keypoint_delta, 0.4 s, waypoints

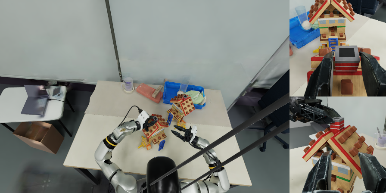R 189 734 399, -85 -3 52, 52 3 85, 31. L 75 711 448, 81 26 52, 53 1 -85, 27. Camera 1016, 2 75 66, 100 -3 0

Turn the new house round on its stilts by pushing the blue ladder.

R507553494514500522482510471 L467492481507497490492497512
